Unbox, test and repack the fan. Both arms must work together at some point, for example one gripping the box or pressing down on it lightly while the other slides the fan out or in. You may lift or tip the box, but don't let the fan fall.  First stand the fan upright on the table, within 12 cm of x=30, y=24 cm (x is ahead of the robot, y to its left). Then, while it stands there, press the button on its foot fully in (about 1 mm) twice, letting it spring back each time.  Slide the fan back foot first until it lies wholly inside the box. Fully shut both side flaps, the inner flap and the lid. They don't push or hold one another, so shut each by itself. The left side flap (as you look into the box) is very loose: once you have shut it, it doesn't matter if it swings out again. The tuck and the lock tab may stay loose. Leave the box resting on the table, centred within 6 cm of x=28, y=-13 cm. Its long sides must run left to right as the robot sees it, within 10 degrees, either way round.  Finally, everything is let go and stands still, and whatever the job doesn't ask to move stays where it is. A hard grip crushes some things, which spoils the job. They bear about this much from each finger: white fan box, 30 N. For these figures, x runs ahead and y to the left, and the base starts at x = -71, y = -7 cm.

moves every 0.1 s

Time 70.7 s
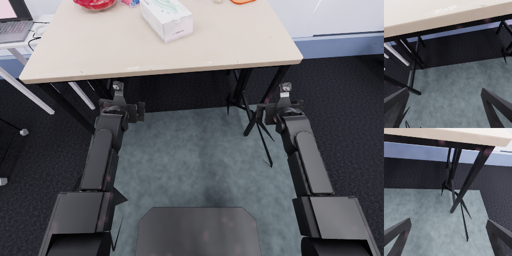C560 R575627348508554584599485500099e582603231 L438627350491554584599515501099e433603232

R488484498501492500500 L504481497496500493500
R475468496501484499500 L508461495491500486500
R472450497504480498500 L507436499495499484500
R469448496505479498500 L508428504497498484500
R468451496505479498500 L510434505497498484500
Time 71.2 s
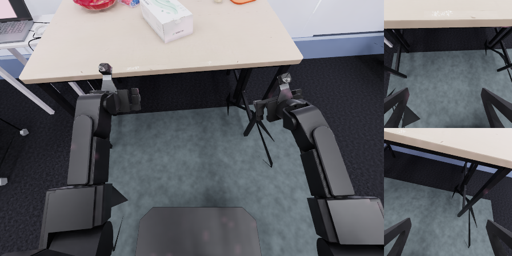C560 R564614346486555582595485527099e590600232 L441611346505570571600492502099e434603237

R467450498505480498500 L512443505496499483500
R468453502505480498500 L510452506495499482500
R466457504505479499500 L509456509494498483500
R468468508504479498500 L510462511493498483500
R469473511504480498500 L512465513494499482500e493486534
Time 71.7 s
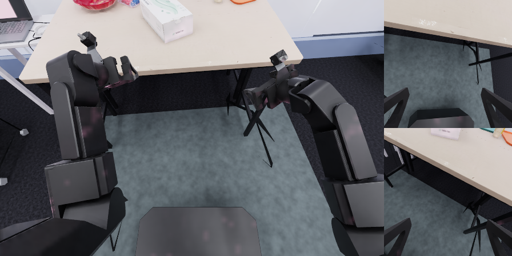C560 R549595347458551575580482557099e598594243 L447592348526575560592461509099e437599253

R470482515503481498500 L511472513493499482500e457476529
R472492518501481497500 L507478512491501487500
R473497519500481498500 L499482512490501491500
R474496521500481498500 L506479514490500486500e463468528
R474497521500481498500 L508482513489501487500e469469526
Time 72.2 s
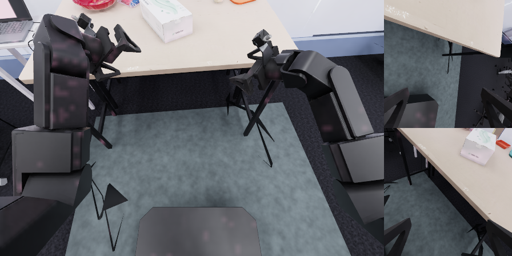C560 R535589354438550560558477578099e600587260 L454582352549572550576437517099e421588265

R474497521500481498500 L501482513490500488500
R485501514499490498500 L499489509494499493500
R485502512498491498500 L499498504e484487505
R478502508499487499500 L498503500e480487499
R477499513499488500500 L493502500499501503500
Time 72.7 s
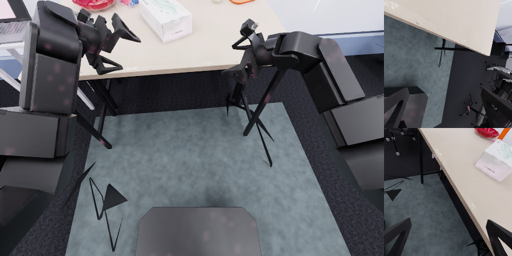C560 R526586362425551543535475590099e598577277 L455578355556570543568431523099e413580270

R487497510500494500500 L495497502
R489503505499494499500 L499498501e485488501
R487505502499493499500 Le481486500
R486502506499494499500 L493502499500500503500
R487496505500494500500 L498499500
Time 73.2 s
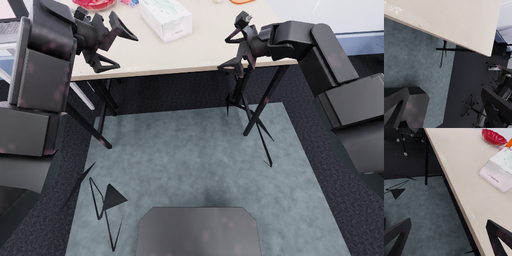C560 R522585365422551536526474593099e595571284 L453577356556571543569432523099e408576270

R488500504500494499500 L502500500e485488500
R489502503500495499500 L503501499e482485500
R488501503499495499500 L495502499500500504500
R489501502499495499500
R491501502500497500500 L504499500
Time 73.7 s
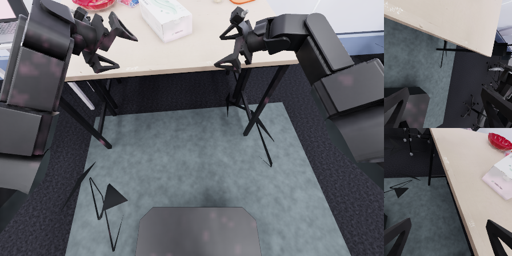C560 R519584367420551531520474594099e593567289 L453577356555571543569432523099e404573270

R494502500 L504499499e492492500
R495504497 L502499499e492493500
R495503497 L497499500
R494503497
R494503497
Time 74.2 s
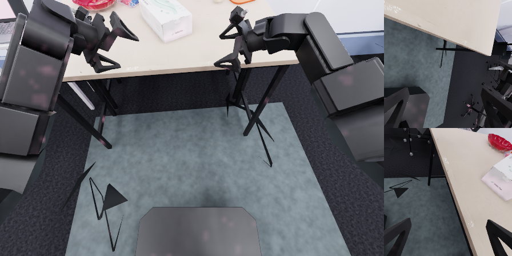C560 R519584367420551531519474594099e593567289 L454577356556571543569432523099e403572271

R495503498
R497502498
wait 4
B504502498
B509503497
B514505497
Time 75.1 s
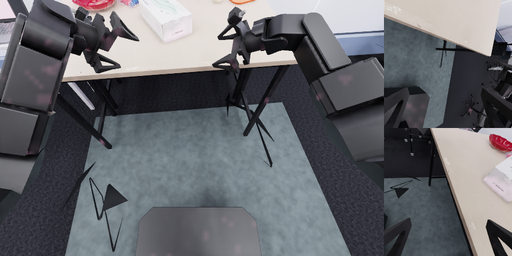C560 R518584368419551530519474595099e592567290 L454577356556571543569432523099e402571271

B517507497
B519508497
B519509497
B519509497
B519509497
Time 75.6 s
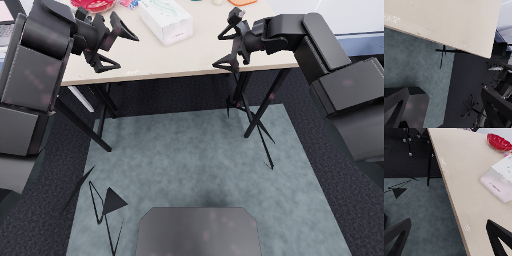C560 R516585369420551531520474594099e590567290 L452578358556571542570432522099e400572273

B519509497
B519509496
B519508496
B519508497
B519508497
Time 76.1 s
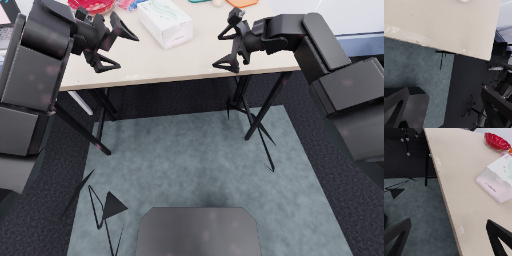C560 R520586372420551531519474595099e594568294 L456579361556571543569432522099e404573276

B519509497
B519509497
B519509496
B519509496
B519509497
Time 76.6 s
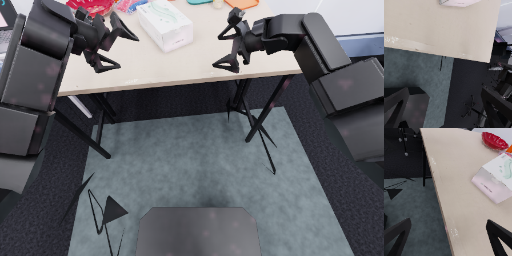C560 R518588366420551531520474594099e592571288 L454581356556571542570432522099e401575271

B519509497
B519509497
B519509497
B519508496
B519508496
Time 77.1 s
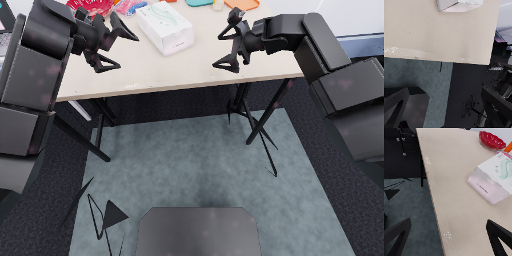C560 R518586369420551531520474594099e592569291 L454579359556571542570432522099e401573274

B519508497
B519509497
B519509497
B519509497
B519509496
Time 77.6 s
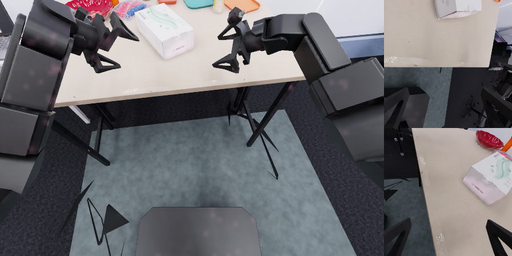C561 R516588369420551531520474594099e590570291 L452581359556571542570432522099e400575274

B519509496
B519509497
B519509497
B519508497
B519508497
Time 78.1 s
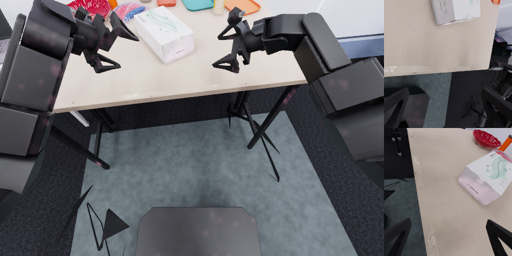C560 R518586369420551531519474595099e592569290 L454579358556571543569432522099e402573273

B519508497
B519509496
B519509496
B519509497
B519509497
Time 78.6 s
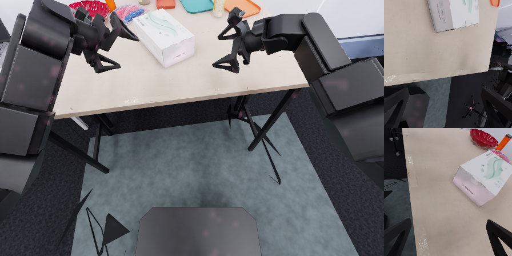C561 R519585369420551531520474594099e592567290 L455578359557571542570432522099e402572274

B519509497
B519509497
B519509496
B519509496
B519509497
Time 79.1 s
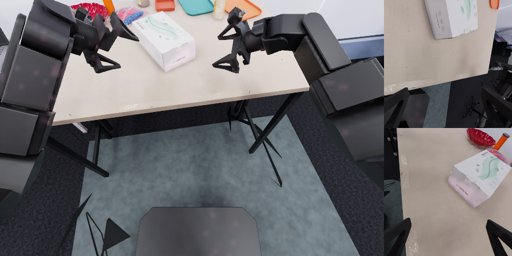C560 R518588366420551530519474595099e592571288 L454581355556571543569432523099e402575270

B519508497
B519508497
B519508497
B519509497
B519509496
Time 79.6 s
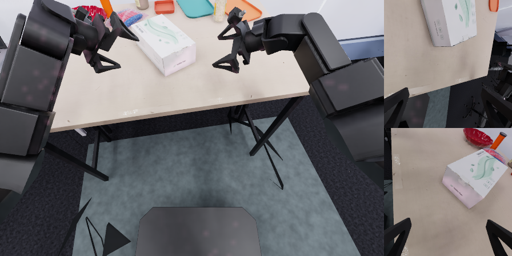C561 R517589370420551531519474595099e591572292 L453582359556571543569432522099e401577274

B519509496
B519509497
B519509497
B519509497
B519509497
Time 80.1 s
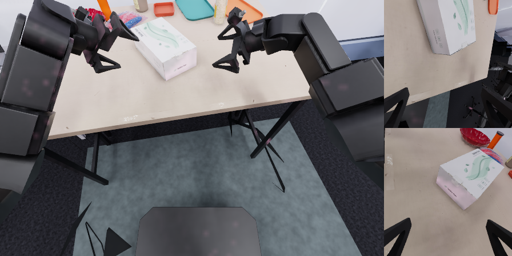C560 R516588368420551531519474595099e591570290 L453581357556571543569432522099e401575273

B519509497
B519509496
B519509496
B519508496
B519508497
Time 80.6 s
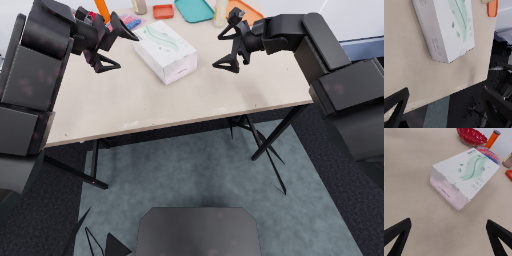C561 R517587369420551530519474595099e592569291 L454580357556571543569432523099e402574272

B519508497
B519509497
B519509497
B519509497
B519509496
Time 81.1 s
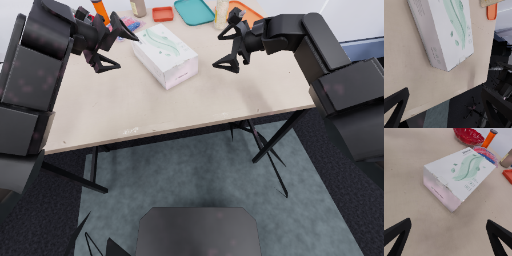C560 R519588368419551530519474595099e594570290 L456581357556571543569432523099e404575271

B519509496
B519509497
B519509497
B519509497
B519509497
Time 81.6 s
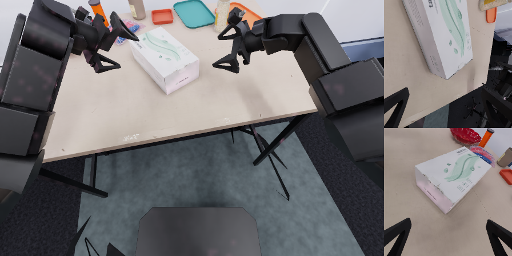C560 R521588368420551531519474595099e595570290 L457581357556571543569432522099e405575272

B519509496
B519509497
B519508497
B519508497
B519508497
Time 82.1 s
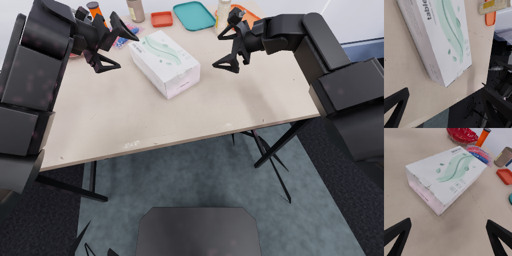C560 R520586369420551531520474594099e594568290 L456579358556571542569432522099e404573274

B519509496
B519509496
B519509497
B519509497
B519509497
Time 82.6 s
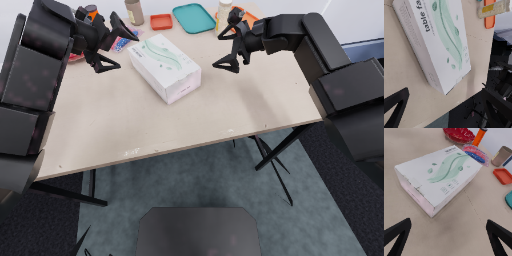C560 R517588369420551530519474595099e592571291 L454581358556571543569432522099e402576273

B519509497
B518509496
B518509496
B518509497
B519509497
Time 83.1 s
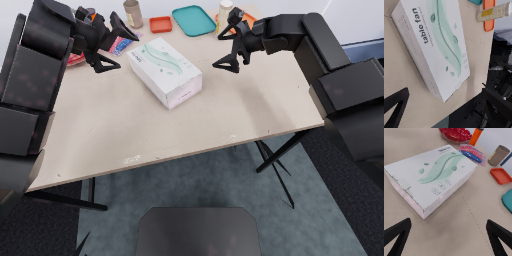C560 R519586371420551531519474595099e593569293 L455579360556571543569432522099e403574275

B519509497
B519509497
B519509497
B519508497
B519508496
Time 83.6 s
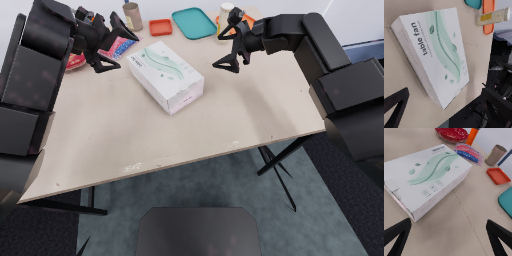C561 R516585371419551530518474595099e591567293 L453577359556571543569432523099e401572274

B519508496
B519509497
B519509497
B514507498
B510505499
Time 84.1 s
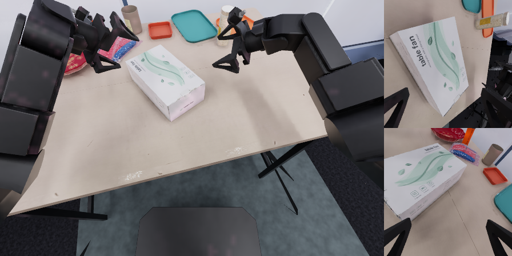C560 R519585375420551531519474595099e593568296 L455578364556571543569432522099e403573279

B505503499
hold
hold
hold
R495515503 L498514505
R491528506 L497528510
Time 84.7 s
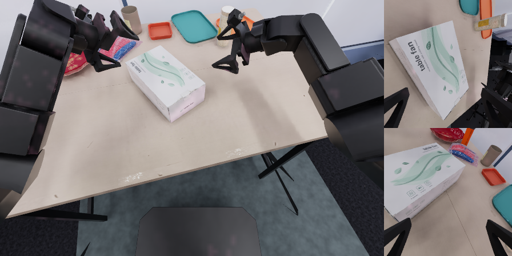C561 R517590371419550531518472594099e592570293 L454581360555570545570432520099e403575273

R489531505 L497534508497498499500
R488533505 L499542506495498498500
R489535507498500500500 L503544508496500497500e508511496
R491534505497500499500 L502541506496499497500e507509497
R488525500 L503539507496499499500
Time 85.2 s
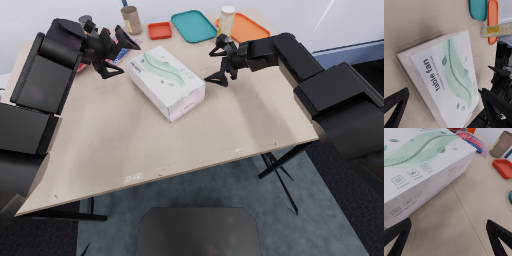C561 R512606373419551529518474595099e587571294 L451593366555569547569431521099e405577273

R485516496 L512538508496501499500
R485510483 L519531512495504499500
R487509472 L521520516496507499500
R488502468 L520507523499509499500
R490495472 L520503525499510499500
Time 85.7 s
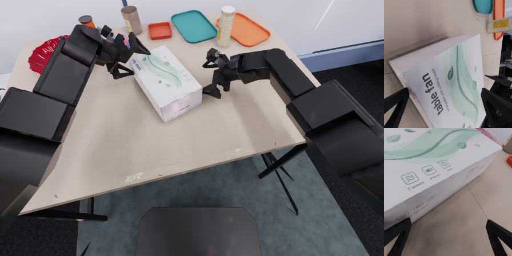C561 R507611363421554528517475595099e586579288 L456601374559570540571432515099e410575280

R489492475 L524506521497511499500
R486494474 L527508519497512499500
R482495476 L530508517497512499500
R479495477 L531509516497512499500
R472493480501499503500 L533508513497512499500
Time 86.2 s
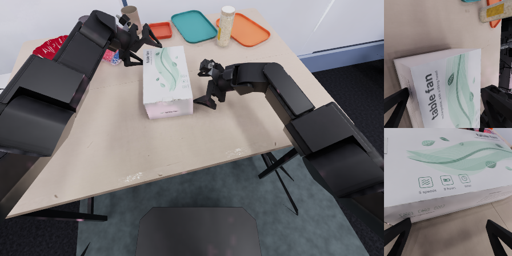C561 R502611353422555529518474595099e586586281 L466601384566571526573432500099e419565294

R468493481501498503500 L533508511497511499500
R487491488501498503500 L535509509497511499500
R509491495502499502500 L536509507497511500500
R518493507503500499500 L518496504496507500500
R517494515504500497500 L501483501496503500500
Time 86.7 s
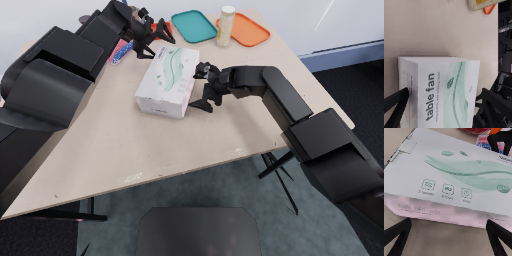C561 R499609349420553528516473595099e585588278 L476600388569571514572432489099e429556304

R510492520504500497500 L487474503
R507492517503501498500 L490480503
R509496516502501497494 L488482491502498500500
R510499517502500496494 L488485476e463517476
R511498521503500495500 L487487467503501499500e458518471
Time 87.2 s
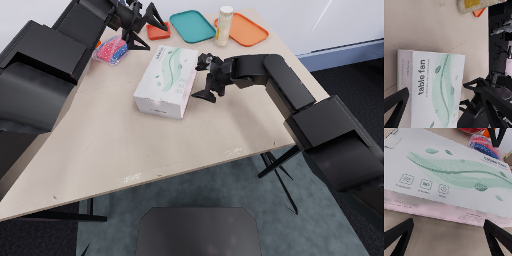C561 R501605357422554530513467593093e586583284 L469588385570570515571430493099e420556300

R511493522504500496500 L485500463502501503500
R510495519503499496500 L495499460502501500500
R511498519502500495500 L499500457501501500500
R510500515501501497500 L499499472e477504480
R510499515502500497495 L497495474e475498481
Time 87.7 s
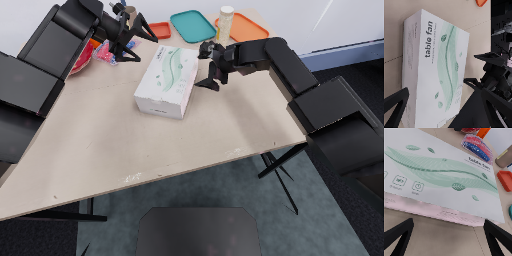C561 R504602364424556532509461592092e586577290 L465587370569570517572431494099e405562287

R511500516502500496495 L492500467500500502500
R512496521503500495500 L493496460
R510496515503501497500 L497505469
R509498514502501497500 L497501472501500500500e480499479
R510498515502500497500 L495496468501498499500e476496475
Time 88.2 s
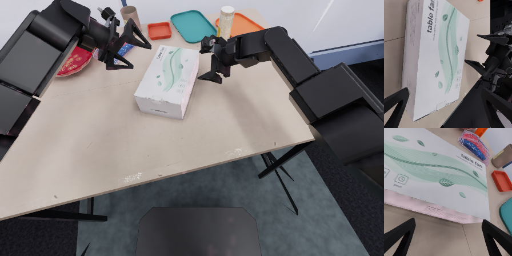C561 R506601370426558533506456590088e586572294 L461584357569570520572430495099e396561278

R511497519502500496500 L489501459
R509494516502501497500 L496506468
R507500508 L500502475500501499500
R504504502 L498498479
R504505502 L495500478500499500500
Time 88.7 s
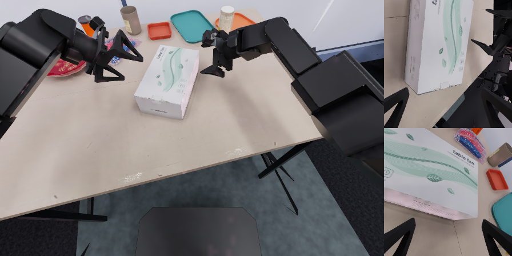C561 R508598374427559535505454589088e586567297 L458584345568571520573432496099e388560269

R504504502 L496501482
R504504502 L499501484e491496488
R503502501 L498502487e492496490
R502501501 L496504487
R502501501 L500505487
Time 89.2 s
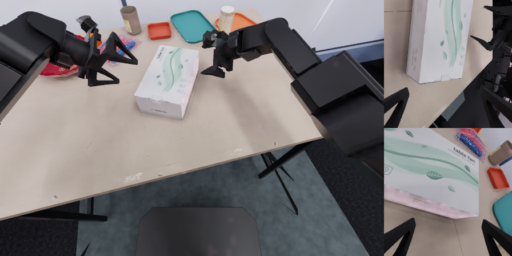C561 R508599374428560535505454589088e586567297 L456583341568570522573431496099e384559265

R502501501 L501505486
L499504487499500500500
L499504491
L500503494
L501502496
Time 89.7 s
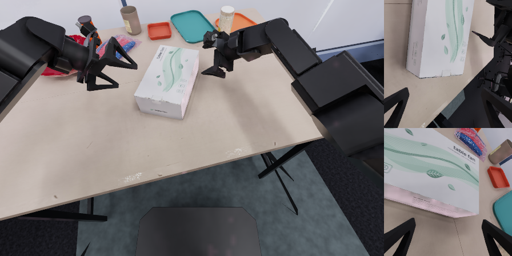C561 R509600374428560535505454589088e586567297 L456583338567571521573432497099e383558263

L501502496
L500503496
L500503496
L500502497
hold
hold
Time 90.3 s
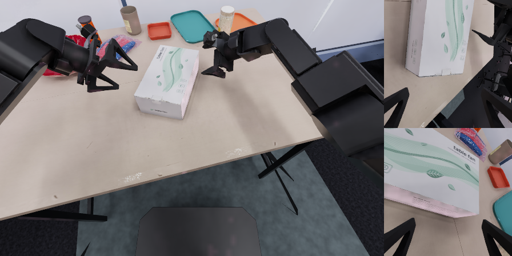C561 R509600374428560535505454589088e586567297 L456584337568571521573431497099e383559262

hold
hold
hold
L502508499500500500478
L504514499500499500478
L505520499499499500466
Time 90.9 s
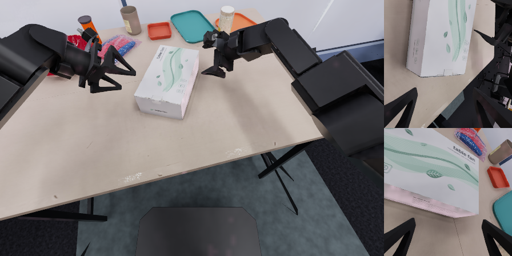C561 R509599374428560535505454589088e586567297 L456586336568571522573431498071e383560261

L507520500499500500480
L508521501499500500467
L510524501499500500480
L510527500498500500467
L509527500497500500479
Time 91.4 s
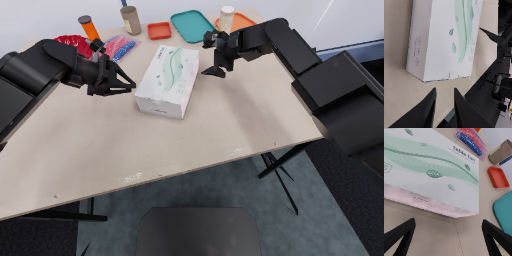C561 R509599374428560535505454589088e586567297 L458593336568570523573431497017e385563260

L508526501498500500476
L508526501498500500489
L506525500
L505522500
R498504502506498495500 L504516501
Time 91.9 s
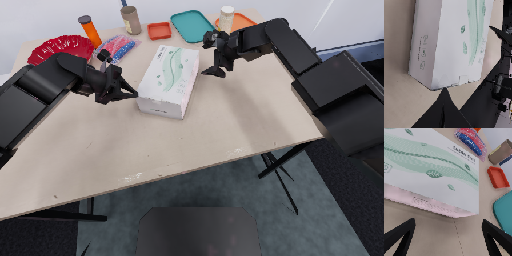C561 R509600375429561536504453588088e586567298 L459600336568570522572431497000e386566259

R495507503512495489500 L504512501
R491506501513493487500 L504509496
R488502501514493488500 L503510491
R487500501515493488500 L502510486
R485503499514492488500 L501509483
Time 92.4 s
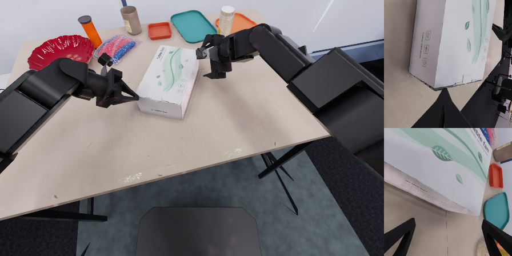C561 R509605378442567545484436575088e585564300 L459601334568570523572431497000e386567257

R487500497508494494500 L497514477e496506481
R489496496503497499500 L496518474e495506477
R491494497 L496523472
R491494497 L496527472
R491495497 L497532475497500501500
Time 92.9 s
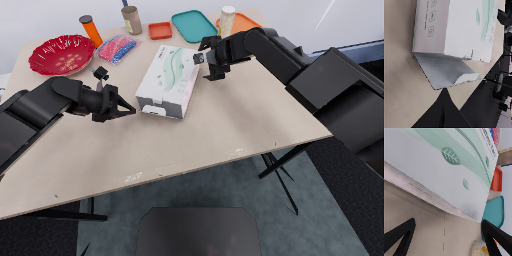C561 R508606378444568547479434572088e585564300 L458605325569569523571430495000e383567248

R491495497 L496536478496499501500
R493496498 L496538484497499502500
R494498498 L495535490
R496499499 L485520504
R497499499 L477506516497499501500
